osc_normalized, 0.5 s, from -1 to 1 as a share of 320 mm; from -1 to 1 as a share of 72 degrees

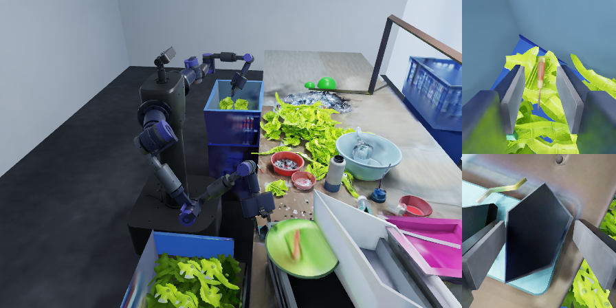R 545 -570 31, 28 -49 -83, -87 -50 0, 57. L 258 699 153, -44 -25 -86, -49 87 0, 26. Camera 494 -1560 1135, -9 82 -56, 99 11 0

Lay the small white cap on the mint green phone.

[0.000, 0.000, 0.000, 0.000, 0.000, 0.000, -0.60, 0.000, 0.000, 0.000, 0.000, 0.000, 0.000, 0.43]
